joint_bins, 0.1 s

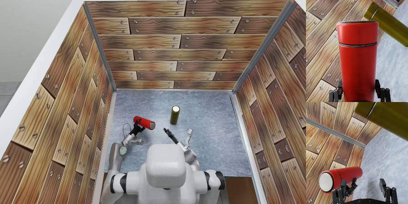R joints -27 -1 -7 -115 56 26 15, 397 -50 148, 82 57 -3, 24 -39 -89, 70. L joints 10 24 4 -97 29 -31 -12, 468 142 145, 77 -63 8, -31 -49 -81, 66. Camera -104 47 1302, 56 0 -83, -3 -100 -2

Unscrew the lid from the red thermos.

131 124 125 135 148 142 126 255 125 129 126 134 168 122 156 154
